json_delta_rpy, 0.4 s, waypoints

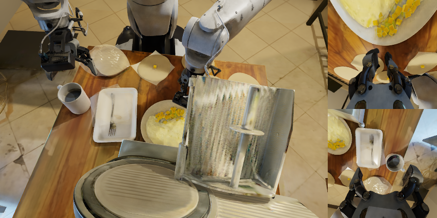R 461 -196 178, 46 7 -88, 14 -99 0, 119. L 447 159 55, 12 -8 -99, -45 -89 1, 15. Camera 813 73 664, -45 0 -89, 0 100 0

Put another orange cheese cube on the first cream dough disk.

{"right": {"rotation": {"roll": 0.1, "pitch": 0.0, "yaw": 0.0}, "grip": 1.00}, "left": {"position": {"x": 72.5, "y": -17.7, "z": -16.5}, "rotation": {"roll": 1.5, "pitch": 0.9, "yaw": 11.3}, "grip": 0.13}}
